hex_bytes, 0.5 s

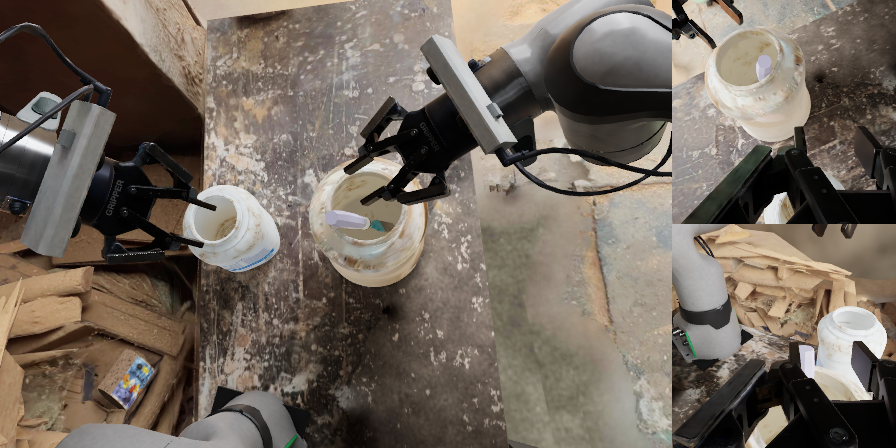R -43 569 198, -85 33 -40, -44 -3 90, 44. L -236 526 141, 63 77 -12, -34 14 -93, 43. Camera 861, -13 96 25, 99 13 0

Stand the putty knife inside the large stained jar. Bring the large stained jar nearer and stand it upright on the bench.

8A68037987FB7FB7F780C800800800800800800856
